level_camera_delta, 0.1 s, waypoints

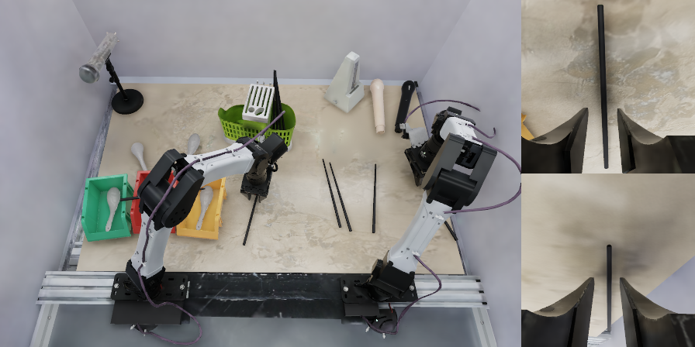R 517 954 485, 0 100 0, 95 0 32, 28. L -13 950 425, 5 99 16, 97 0 -25, 28. Camera 975, 0 88 47, 100 0 0

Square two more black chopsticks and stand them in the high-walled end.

R500499501501499499501 L501500501501500499501
